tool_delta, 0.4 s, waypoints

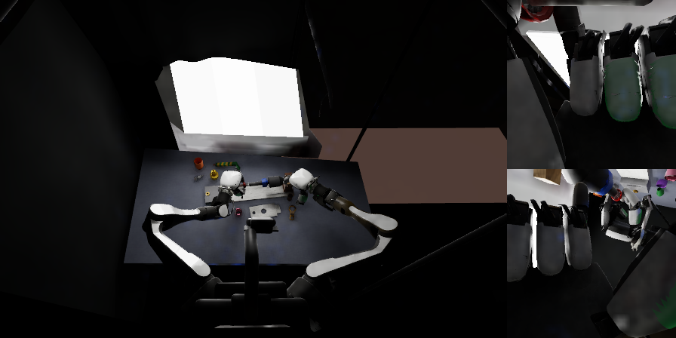R 195 1174 630, -56 82 -11, 47 21 -86, 91, tips 25 133 70, 28 15 79, 19 75 5, 35 73 -7, 50 72 -24. L -38 1208 683, 81 51 29, -11 -35 93, 25, tips 39 -103 66, 38 -52 68, 19 -76 8, 34 -74 -5, 46 -74 -24. Camera 1294, 1 84 54, 100 -1 0

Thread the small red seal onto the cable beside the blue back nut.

R500500500500500500503t500500500i500500500r500500500 L495500507500500500475t500500500i500500500l500500500
